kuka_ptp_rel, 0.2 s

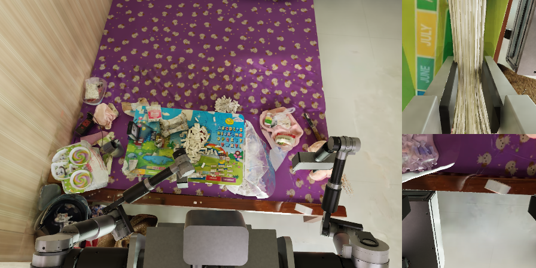R joints 120 -73 -84 -105 17 137 -2, 385 -422 119, -2 0 -100, 1 -100 0, 82. L joints -105 -96 149 -102 -11 114 22, 377 106 21, 0 0 -100, -100 -9 0, 14. Camera 20 29 1293, 41 0 -91, 2 -100 1

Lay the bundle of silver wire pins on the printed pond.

R: GRIP(81.2)
L: PTP_REL {A1 -0.25, A2 -0.33, A3 -0.11, A4 -1.34, A5 -0.19, A6 1.65, A7 -0.25}
L: GRIP(7.5)
